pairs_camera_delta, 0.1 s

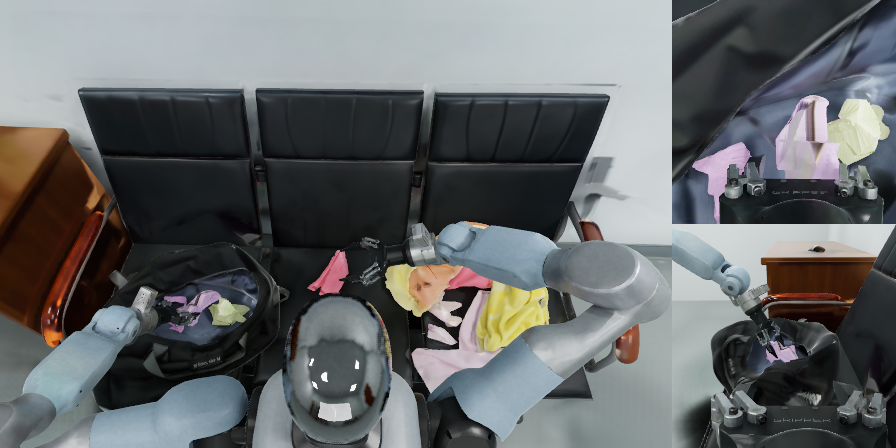R 14 106 1013, -91 20 35, 4 -82 57, 84. L -453 265 1223, 25 7 97, 89 37 -26, 62. Camera 1231, -1 -57 -82

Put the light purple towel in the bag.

R: position x=+0 y=+0 z=+0 rotation rx=+0.0 ry=+0.0 rz=-0.1 grip=+1 | L: position x=-1 y=+11 z=+7 rotation rx=-1.1 ry=-0.1 rz=+0.0 grip=+29
